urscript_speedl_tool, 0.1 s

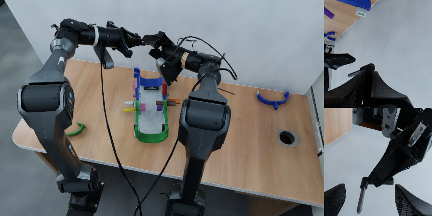R -37 548 625, -81 15 56, -27 -95 -13, 66. L -78 547 652, 78 45 43, -47 -1 88, 11. Camera 807, 1 82 57, 100 -1 0

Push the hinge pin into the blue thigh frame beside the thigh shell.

speedl(in_tool([-0.001, 0.000, -0.008, 0.00, 0.00, 0.00]), a=5) # right
rq_move(70) # right
speedl(in_tool([0.006, 0.015, -0.001, 0.00, 0.00, 0.00]), a=5) # left
rq_move(255) # left
